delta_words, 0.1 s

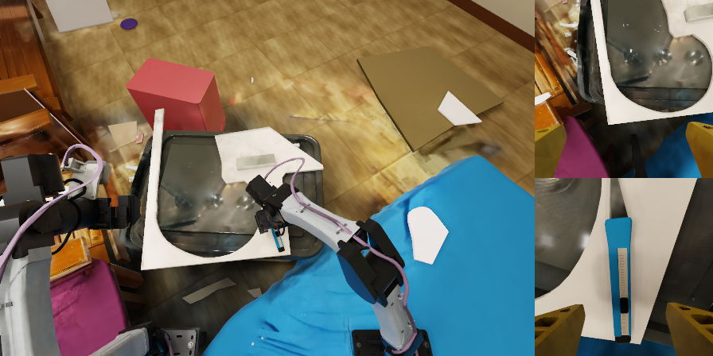R 15 838 288, -3 99 13, 95 -1 31, 63. L -349 551 225, 0 88 48, 100 0 0, 94. Camera 878, -1 88 47, 100 1 0

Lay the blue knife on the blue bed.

R left 3 down 2 near 2 tipnear 1 close 1
